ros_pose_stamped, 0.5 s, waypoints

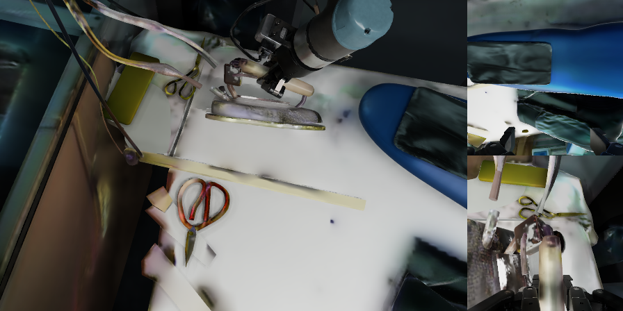R 452 -178 118, -11 -44 -89, -97 -13 18, 29. L 370 368 436, 48 0 -88, 0 100 0, 88. Camera 948 -15 862, -38 -17 -91, -47 88 3
right_pose: {position: {x: 0.4516, y: -0.1783, z: 0.1179}, orientation: {x: 0.746, y: -0.625, z: 0.101, w: 0.207}}
right_gripper: {position: 0.0290}
left_pose: {position: {x: 0.3698, y: 0.3680, z: 0.4355}, orientation: {x: -0.002, y: 0.969, z: 0.002, w: 0.246}}
left_gripper: {position: 0.0875}

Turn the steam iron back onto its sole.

right_pose: {position: {x: 0.4518, y: -0.1782, z: 0.1170}, orientation: {x: 0.746, y: -0.625, z: 0.102, w: 0.207}}
right_gripper: {position: 0.0440}
